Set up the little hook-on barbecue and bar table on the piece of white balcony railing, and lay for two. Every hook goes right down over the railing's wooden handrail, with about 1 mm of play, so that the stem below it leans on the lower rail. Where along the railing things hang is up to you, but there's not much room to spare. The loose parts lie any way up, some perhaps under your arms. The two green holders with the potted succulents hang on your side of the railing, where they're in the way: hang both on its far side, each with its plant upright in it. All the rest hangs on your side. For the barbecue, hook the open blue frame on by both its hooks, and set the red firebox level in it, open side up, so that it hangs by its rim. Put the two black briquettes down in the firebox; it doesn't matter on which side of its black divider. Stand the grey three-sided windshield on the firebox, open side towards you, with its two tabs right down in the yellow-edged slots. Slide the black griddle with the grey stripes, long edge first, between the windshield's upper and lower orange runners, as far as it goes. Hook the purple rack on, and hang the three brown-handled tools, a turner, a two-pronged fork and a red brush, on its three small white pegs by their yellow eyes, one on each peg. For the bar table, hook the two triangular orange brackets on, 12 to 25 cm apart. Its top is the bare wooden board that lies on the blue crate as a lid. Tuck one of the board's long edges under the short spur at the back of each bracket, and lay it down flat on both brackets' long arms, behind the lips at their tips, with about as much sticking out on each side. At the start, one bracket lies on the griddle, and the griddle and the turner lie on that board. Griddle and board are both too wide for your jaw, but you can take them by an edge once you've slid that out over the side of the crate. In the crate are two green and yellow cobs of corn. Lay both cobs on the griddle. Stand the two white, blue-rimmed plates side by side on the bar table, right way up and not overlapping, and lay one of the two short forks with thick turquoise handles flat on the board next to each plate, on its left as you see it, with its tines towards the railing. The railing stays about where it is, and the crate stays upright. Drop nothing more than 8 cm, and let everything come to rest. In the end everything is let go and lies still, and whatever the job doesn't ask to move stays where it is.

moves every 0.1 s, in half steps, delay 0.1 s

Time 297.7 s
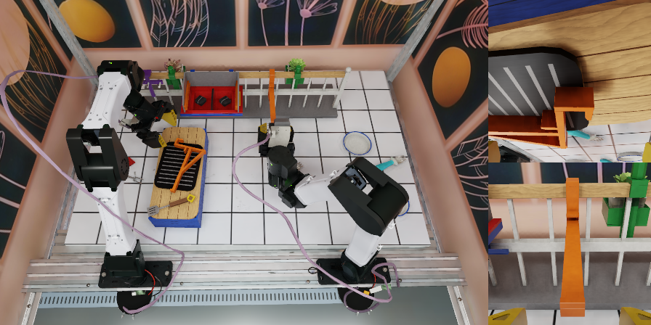C561 R526698390499507600600500501048 L447705383548586486526502597070

L522534519513504500500
L522528530520504501500
L518524535521502500500
L516514538522500501500
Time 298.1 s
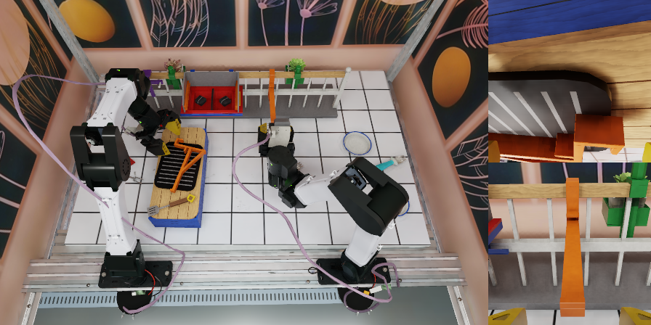C561 R526698390499507600600500501048 L449711379548585480527507596070

L514510537522500501500
L513508530520500501500
L512506524516500500500
L509504521513500500500
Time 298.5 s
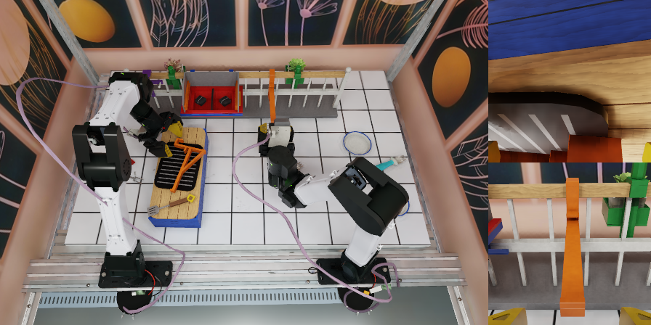C561 R526698390499507600600500501048 L450715380548585480527507596070

L508500523516500500500
L509496525518500501500
L508496527518500501500
L507494529518500501500
